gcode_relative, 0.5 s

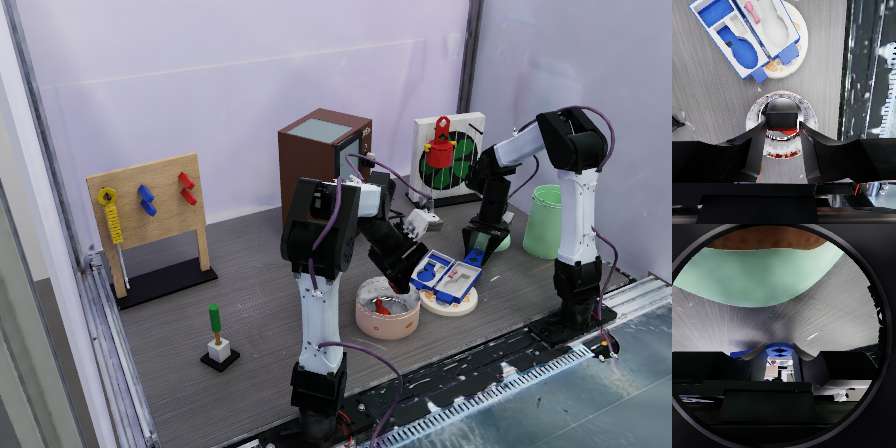R 264 -258 28, -14 25 -96, -88 -48 0, 38. L 199 16 103, -6 -59 -81, -100 9 0, 48. Camera -624 606 853, 75 -40 -52, -47 -88 0

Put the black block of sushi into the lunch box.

T1 G91 G1 X0.0 Y0.0 Z0.0 A0.0 B0.0 C0.0 S0.0
T2 G91 G1 X-2.5 Y7.0 Z-35.7 A0.9 B1.1 C-0.3 S4.1
